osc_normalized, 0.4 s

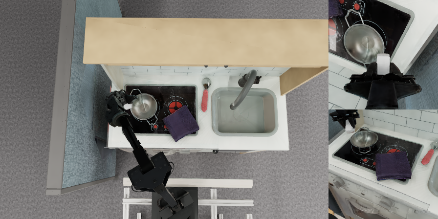R 336 189 132, 24 -10 -97, -36 91 -19, 26. Camera 127 38 1120, 19 1 -98, 4 -100 -1

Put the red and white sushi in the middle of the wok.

[-0.057, -0.300, -0.027, -0.077, 0.730, 0.043, 1.00]
